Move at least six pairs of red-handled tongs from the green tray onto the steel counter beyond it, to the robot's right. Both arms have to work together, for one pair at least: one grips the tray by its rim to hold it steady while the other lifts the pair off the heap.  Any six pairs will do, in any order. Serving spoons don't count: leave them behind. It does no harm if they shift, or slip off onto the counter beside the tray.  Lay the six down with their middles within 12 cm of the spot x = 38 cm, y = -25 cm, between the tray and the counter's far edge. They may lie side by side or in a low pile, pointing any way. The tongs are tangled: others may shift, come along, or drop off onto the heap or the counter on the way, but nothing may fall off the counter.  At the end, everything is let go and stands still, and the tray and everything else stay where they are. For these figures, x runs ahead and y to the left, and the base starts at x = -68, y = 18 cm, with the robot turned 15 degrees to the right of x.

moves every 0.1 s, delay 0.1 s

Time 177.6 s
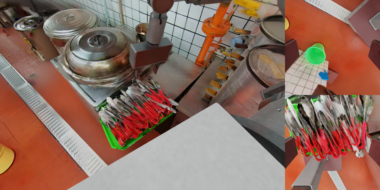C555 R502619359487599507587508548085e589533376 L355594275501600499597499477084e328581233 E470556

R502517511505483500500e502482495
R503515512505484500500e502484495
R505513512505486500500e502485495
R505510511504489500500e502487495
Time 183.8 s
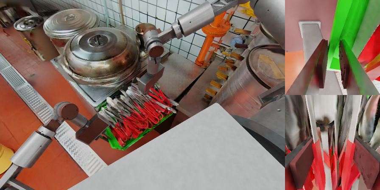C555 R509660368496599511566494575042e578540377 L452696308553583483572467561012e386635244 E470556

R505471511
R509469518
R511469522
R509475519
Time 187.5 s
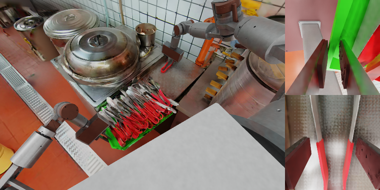C555 R553687456502598518576510435052e587573378 L452696308553583483572467561012e386635244 E470556

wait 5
R500488498
R500477497
R499466493500498499500
R496461487500497499500
R487462472501488497500
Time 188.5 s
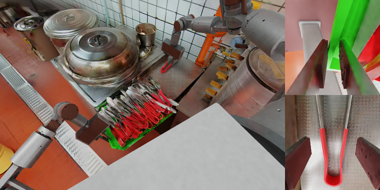C555 R550675451502599517577509437052e591564379 L452696308553583483572467561012e386635244 E470556

R480466460502481494500
R477468455502479493500
R476469453502478493500
R476470453502478494500
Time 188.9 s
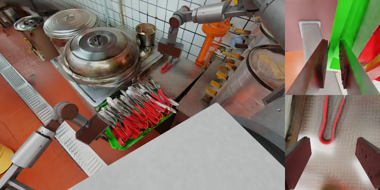C555 R541662432506598520593502463052e596548378 L452696308553583483572467561012e386635244 E470556

R475471453502478494500
R476474451502478493500
R477477449502478493500
R479482447502479494500
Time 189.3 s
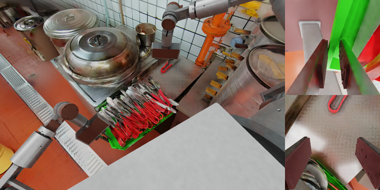C555 R530651410508597524600493495052e592535376 L452696308553583483572467561012e386635244 E470556

R482485445502479494500
R484490442502479494500
R485494441501480494500
R487497440501481494495
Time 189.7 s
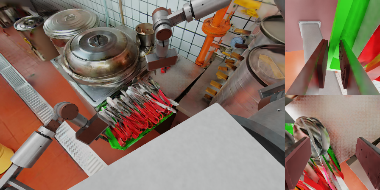C555 R523647385508596528595484525052e581527374 L452696308553583483572467561012e386635244 E470556

R489500439502481494495
R489502439502480494500
R488501439502480494500
R486505446501483495500
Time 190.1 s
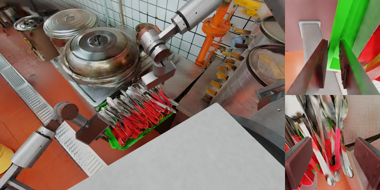C555 R519647362508594532585476547048e566524371 L452696308553583483572467561012e386635244 E470556

R483510452501487496500
R484513468500493498500
R486514481
R492508493e484504495
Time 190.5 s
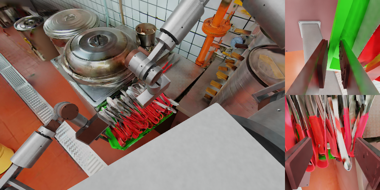C555 R512650346507594535576472559048e548526367 L452696308553583483572467561012e386635244 E470556

R497502498e493498496
hold
hold
hold
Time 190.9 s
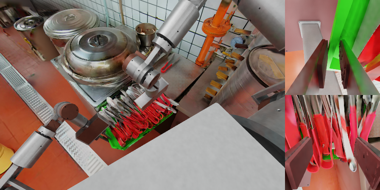C555 R511652345507594534575473560048e545528366 L452696308553583483572467561012e386635244 E470556

R500509503501500500486
R501519506500501500486
R501524506500501500483
R501524506500501500487
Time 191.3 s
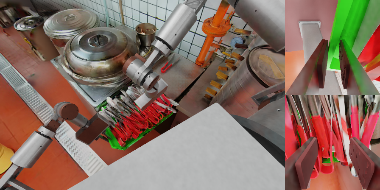C555 R511658347507593535576472558028e544531367 L452696308553583483572467561012e386635244 E470556

R501518505500500500494
R501513504
R500511504
R501510503
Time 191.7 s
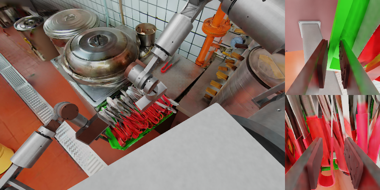C555 R511664349507593535576472558024e543536368 L452696308553583483572467561012e386635244 E470556

R501510503
R501510504
R500506502500500500477
R500502500500500500477
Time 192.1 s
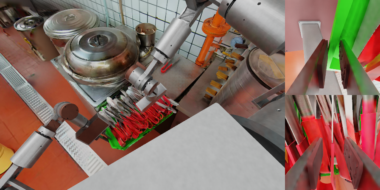C555 R511668350507593535576472558015e543539368 L452696308553583483572467561012e386635244 E470556

R500500500500500500495
hold
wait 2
R500490499
R499481497
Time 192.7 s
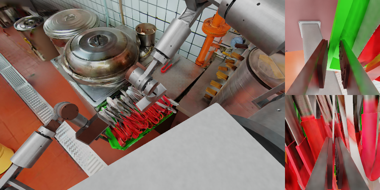C555 R511668350507593535576472558003e543539368 L452696308553583483572467561012e386635244 E470556

R500476497
R500474498
R503472505
R506470512
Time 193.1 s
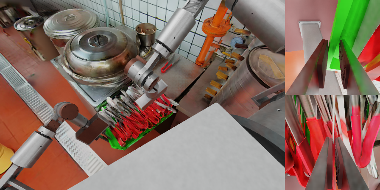C555 R512657349507593535576472559003e548530368 L452696308553583483572467561012e386635244 E470556

R510468520
R513469524e536468499
R511476520e529474498
R507483515
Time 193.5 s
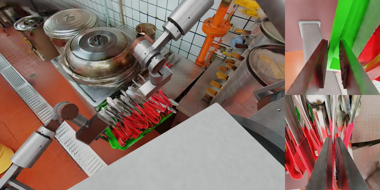C555 R516644359507593536576472558003e558520368 L452696308553583483572467561012e386635244 E470556

R503491507
R501497502
hold
hold
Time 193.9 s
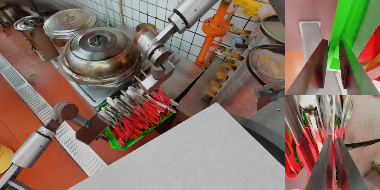C555 R517643360507593535576472558003e562517368 L452696308553583483572467561012e386635244 E470556

R500500510499504501498
R500501521498508501498
R502502537498515502498
R503503547497520503498
R505505554496523503498
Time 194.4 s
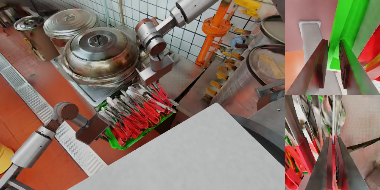C555 R517642372510594532585476546003e569519370 L452696308553583483572467561012e386635244 E470556

R508507558496526503498
R515510555496527504498
R521514551496528504498
R529518545495530504498
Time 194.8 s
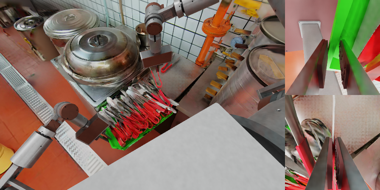C555 R522646396515597522598483511003e579528374 L452696308553583483572467561012e386635244 E470556

R533521541495531504498
R538523538495532504498
R542525536495532504498
R544527535495532504498
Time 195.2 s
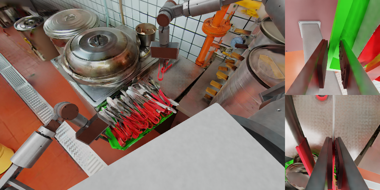C555 R539656415515599506592488462003e589540378 L452696308553583483572467561012e386635244 E470556

R544527535495532504498
R540526532496531504498
R536527528496530504498
R533531527497517503498
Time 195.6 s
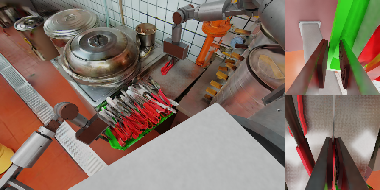C555 R554666428509599495569490428003e595552379 L452696308553583483572467561012e386635244 E470556

R528533524499504501498
R522531518
R516527515
R508522508
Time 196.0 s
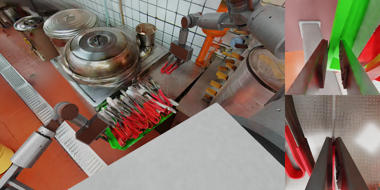C555 R567680439507599493562490422003e594566379 L452696308553583483572467561012e386635244 E470556

R503516502
R501514501
R500514500
R500509499499500500514
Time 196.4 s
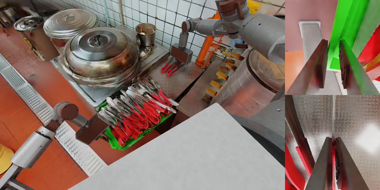C555 R568686439507599493562490422003e590572378 L452696308553583483572467561012e386635244 E470556

R500502499500500500511
hold
hold
hold
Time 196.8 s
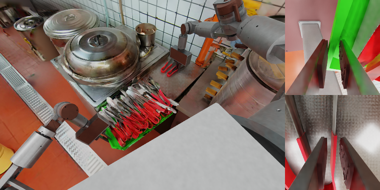C555 R567687438507599492562489422014e590574378 L452696308553583483572467561012e386635244 E470556

hold
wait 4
R499489501
R499477502
R494466499500498499500
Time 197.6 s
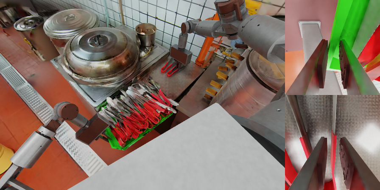C555 R567683439507599492562489422014e591569378 L452696308553583483572467561012e386635244 E470556

R489460495500495499500
R476462482502484498500
R466466471503476496500
R461468467503473495500
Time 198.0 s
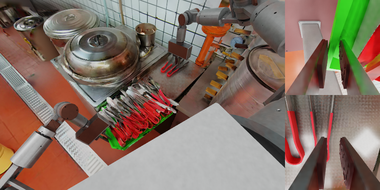C555 R558668431512599495576488436014e593555379 L452696308553583483572467561012e386635244 E470556

R460470467503473495500
R458470465504472495500
R459471465504472495500
R460474463503472495500
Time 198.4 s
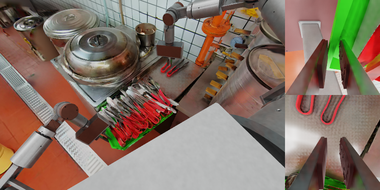C555 R542657418519598505593484467014e588542378 L452696308553583483572467561012e386635244 E470556

R459477460503472495500
R461481456503474495506
R461485454503477496506
R463490452503479496511
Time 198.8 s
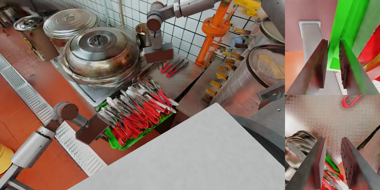C555 R523648397521596518597477508019e574531375 L452696308553583483572467562012e386635244 E470556

R464494450502480496509
R466498448502480496512
R468500448502481497509
R467500447502481496511
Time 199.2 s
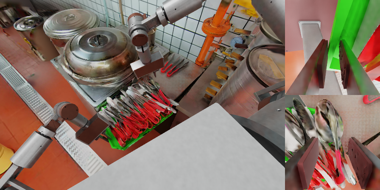C555 R510647378520594526590472532035e559527371 L452696308553583483572467561012e386635244 E470556

R467500447502481496509
R467501446502480497512
R467501446502481497509
R468504452502484497508
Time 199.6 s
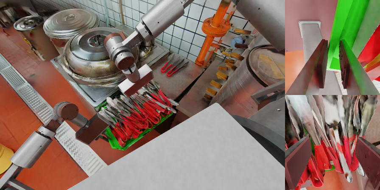C555 R496647356516593534577466555052e539527362 L452696308553583483572467562012e386635244 E470556

R469509457502487497505
R477512470501493498500e472525488
R485513483e486528499
R493508493
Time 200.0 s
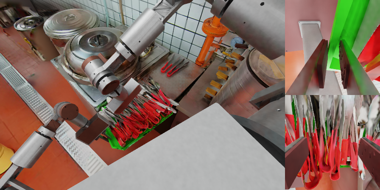C555 R484650341514591539566463565058e524532354 L452696308553583483572467561012e386635244 E470556

R499503498
hold
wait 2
R501510502
R503520505
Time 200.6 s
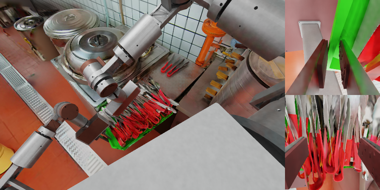C555 R483653340514591539566463565058e523537355 L452696308553583483572467561012e386635244 E470556

R504524506
R504525507e506530512
R503519506e508529512
R503514504
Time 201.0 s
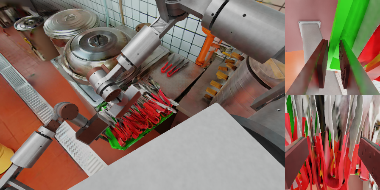C555 R485663343514591538566463565058e524545357 L452696308553583483572467561012e386635244 E470556

R502511503
R501511504
R501511504e507518507
R502510504e509520508
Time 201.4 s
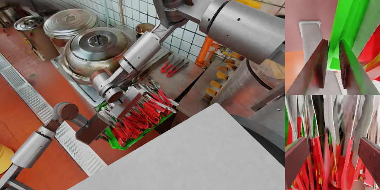C555 R485666344514591539566463565058e525550359 L452696308553583483572467561012e386635244 E470556

R502506502500500501460
R501502501500500501460
R500500500500500500460
R500500500500500500460
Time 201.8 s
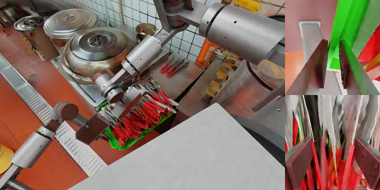C555 R485668345513591539567463565046e527554361 L452696308553583483572467561012e386635244 E470556

R500500500500500500460
R499491498
R499481497
R500476497
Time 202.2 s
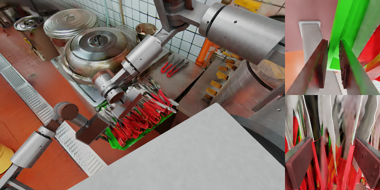C555 R485665344513591539566463565046e527552361 L452696308553583483572467561012e386635244 E470556

R500473498
R503472505e513488507
R506470512e519487511
R511470520
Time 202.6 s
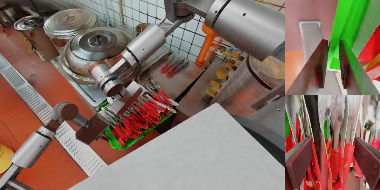C555 R487654346513591539566463565046e532545363 L452696308553583483572467561012e386635244 E470556

R514469525
R511476521
R507484514
R504492507
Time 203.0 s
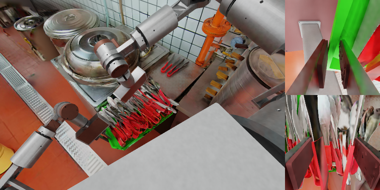C555 R491644354513591538567463565046e540538366 L452696308553583483572467561012e386635244 E470556

R501498502
R500500500
hold
R506500509500503501490
R511500517499507501490
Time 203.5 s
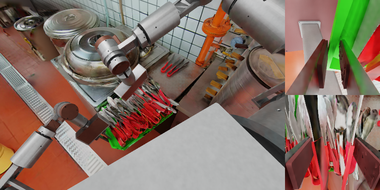C555 R492643356513592538568464564046e544537368 L452696308553583483572467561012e386635244 E470556

R520501531499512502490
R526502541499516503490
R530502548499518503490
R533502551499519504490
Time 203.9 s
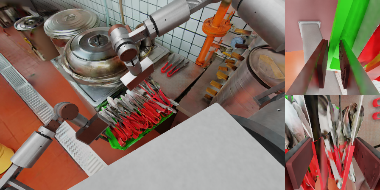C555 R502643372517592534581467548046e557538373 L453696308553583483572467561012e386635244 E470556

R536504551499520504490
R537505549498521504490
R541508546498523504490
R544511542498525504490
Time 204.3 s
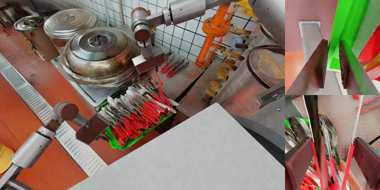C555 R518645393521594526594473521046e576540377 L453696308553583483572467561012e386635244 E470556

R546514536498528505490
R547516531498531506490
R549518527498532506490
R551520525497532506490
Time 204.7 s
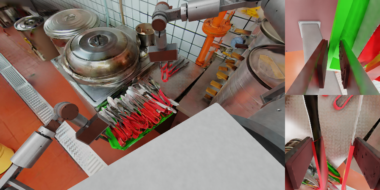C555 R538652407522597514596482478046e594545378 L453696308553583483572467561012e386635244 E470556

R552521524497532506490
R553522524498532506490
R549523523498532506490
R544523521497533506490
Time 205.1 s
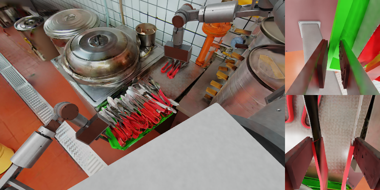C555 R558660416517599502579488440046e608552376 L453696308553583483572467561012e386635244 E470556

R538527521498519503490
R533531522500504501490
R523530518
R518528514
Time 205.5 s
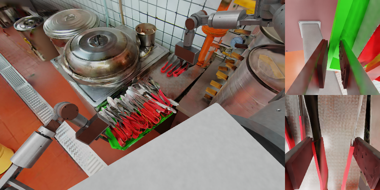C555 R573671425513599497565490424046e614559375 L452696308553583483572467561012e386635244 E470556

R510522508
R504517504
R501515502
R500514500
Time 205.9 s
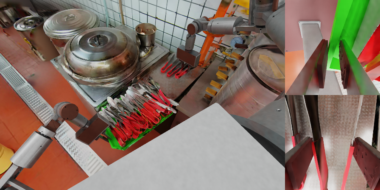C555 R577681429513599497564490424046e612565375 L452696308553583483572467561012e386635244 E470556

R499508499499500500514
R500502499499500500510
R500500500500501500506
hold
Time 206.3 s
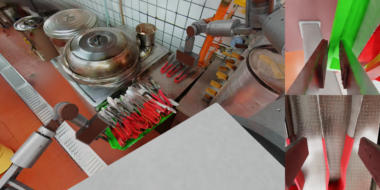C555 R577683429512599497564489424057e611567375 L452696308553583483572467561012e386635244 E470556

hold
hold
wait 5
R499488500
R498476501
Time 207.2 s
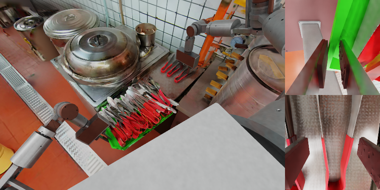C555 R577682428513599496564488424056e611565375 L452696308553583483572467561012e386635244 E470556

R490466499500496501500
R485461495500493502500
R469464486500483505500
R455470479500473508500
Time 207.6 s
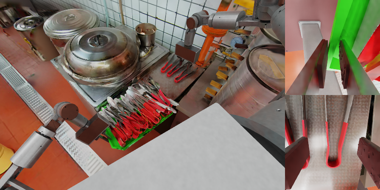C555 R569667425509600497574491433056e613559375 L452696308553583483572467561012e386635244 E470556

R450473475499470509500
R448473475499470509500
R447474473500469509500
R448475472500469509500
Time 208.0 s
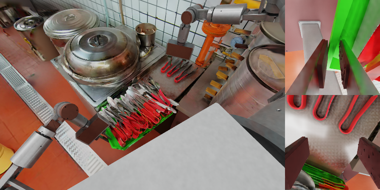C555 R547657414497600497597502474056e614554375 L452696308553583483572467561012e386635244 E470556

R450479468499469509500
R452482464499469510500
R455486458499473509500
R458490455499477507500
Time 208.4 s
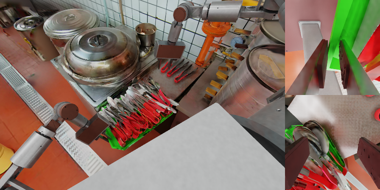C555 R527649399485599492597516519056e610553376 L452696308553583483572467561012e386635244 E470556

R462495451499478506495
R465499449499479506495
R466501446499479506495
R468502445500480506500
